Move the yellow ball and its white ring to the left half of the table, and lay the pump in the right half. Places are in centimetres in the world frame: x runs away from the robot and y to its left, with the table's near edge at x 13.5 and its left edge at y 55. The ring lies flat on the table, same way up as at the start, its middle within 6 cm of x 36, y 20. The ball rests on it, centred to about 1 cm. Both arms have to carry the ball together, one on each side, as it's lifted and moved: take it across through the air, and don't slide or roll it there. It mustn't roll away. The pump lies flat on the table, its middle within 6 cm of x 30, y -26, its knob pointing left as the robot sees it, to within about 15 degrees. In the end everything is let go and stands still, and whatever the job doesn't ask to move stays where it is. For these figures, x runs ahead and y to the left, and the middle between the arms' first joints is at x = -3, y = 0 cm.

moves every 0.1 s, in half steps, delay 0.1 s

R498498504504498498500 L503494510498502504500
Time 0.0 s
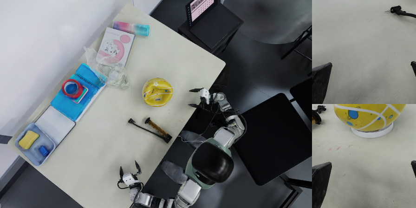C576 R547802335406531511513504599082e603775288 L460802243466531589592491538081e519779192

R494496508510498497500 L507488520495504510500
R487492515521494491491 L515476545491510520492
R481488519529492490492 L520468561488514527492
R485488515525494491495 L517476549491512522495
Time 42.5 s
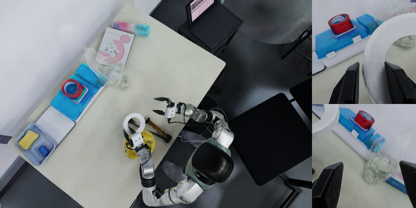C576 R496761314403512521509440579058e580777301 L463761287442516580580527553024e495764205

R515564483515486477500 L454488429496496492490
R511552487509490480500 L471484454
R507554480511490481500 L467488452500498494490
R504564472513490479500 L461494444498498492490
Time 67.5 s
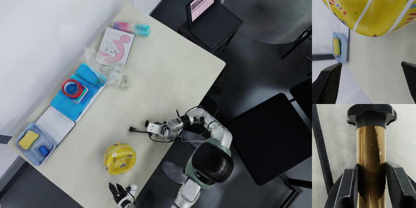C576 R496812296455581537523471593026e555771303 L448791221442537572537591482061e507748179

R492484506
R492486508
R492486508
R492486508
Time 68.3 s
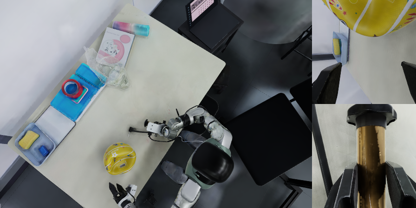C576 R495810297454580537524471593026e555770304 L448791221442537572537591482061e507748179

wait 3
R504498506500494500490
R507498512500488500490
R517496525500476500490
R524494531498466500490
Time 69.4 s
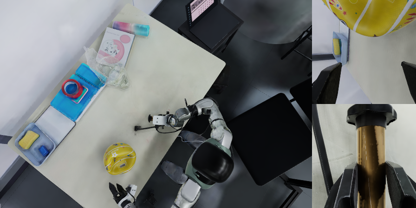C576 R503808307445581521496473596026e567760314 L448791221442537572537591482061e507748179

R532494542500452500490
R530494544502452500490
R532498542502452500490
R532502544502454500490
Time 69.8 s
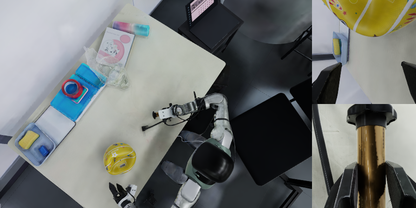C576 R508806314441581504470474592026e576752318 L448791221442537572537591482061e507748179

R534508544502454500490
R538512542502454500490
R540514542502454500490
R542512544502454498490
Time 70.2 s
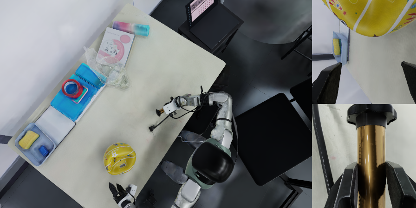C576 R513807320440579487447473580026e579749318 L448791221442537572537591482061e507748179

R543512547502456498490
R543514547502456498490
R542516542502462498490
R540518540504470496490
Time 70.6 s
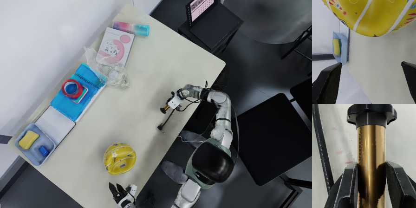C576 R519809325446579471427473563026e577752318 L448791221442537572537591482061e507748179

R528518534504482498490
R519524525504492498490
R515528519
R513526517
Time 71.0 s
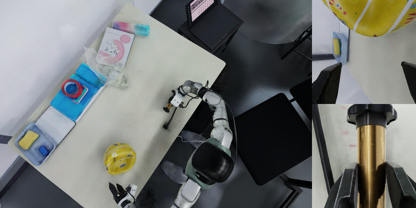C576 R520813327448579466421472555026e572757316 L448791221442537572537591482061e507748179

R513522515
R513520513
R513514513
R513512511
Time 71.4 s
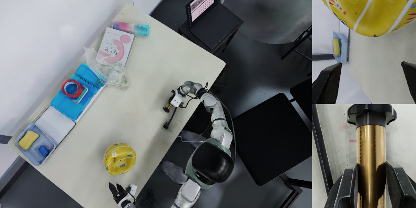C576 R520816328448578467422471555026e569760315 L448791221442537572537591482061e507748179

R514508509502504494490
R514506509502504494490
R514504509500502496514e504498502
R518502509500502494514e506498502
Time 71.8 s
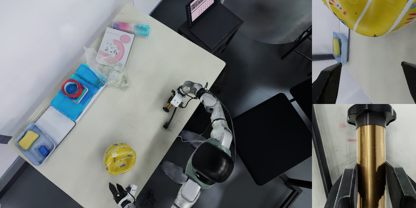C576 R521816328448579467422471555027e570759315 L448791221442537572537591482061e507748179

R517478511500502496523
R513454511500504498513
R516438509500504498507
R514428505
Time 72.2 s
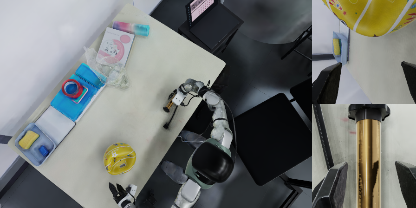C576 R523809331449580468421471555049e574755317 L448791221442537572537591482061e507748179

R510438503
R504452500
R502474500
R504486504
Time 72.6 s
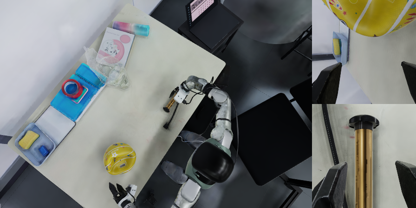C576 R525801330449580468421472554049e579749318 L448791221442537572537591482061e507748179

R502494506
R502496508
R502496508
R502498506
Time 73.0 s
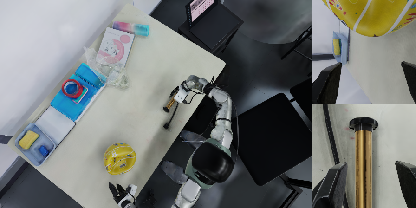C576 R525800331449580468421472555049e579749318 L448791221442537572537591482061e507748179

hold
hold
hold
hold
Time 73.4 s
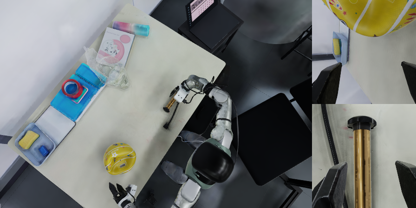C576 R525800331449580468422472556049e579749318 L448791221442537572537591482061e507748179

hold
hold
hold
hold
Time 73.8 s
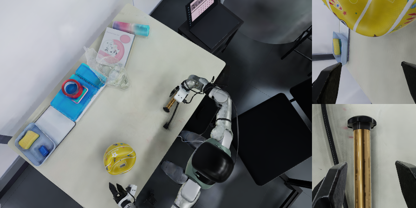C576 R525800331449580468422472556049e579749318 L448791221442537572537591482061e507748179

hold
hold
hold
hold
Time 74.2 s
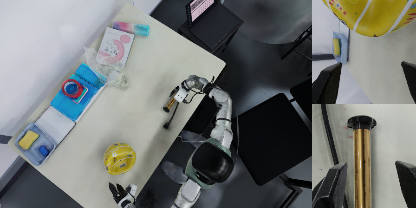C576 R525800331449580468422472556049e579749318 L448791221442537572537591482061e507748179

hold
hold
hold
hold
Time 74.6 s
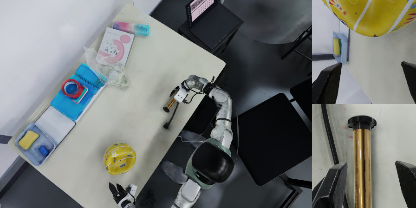C576 R525800331449580468422472556049e579749318 L448791221442537572537591482061e507748179

done
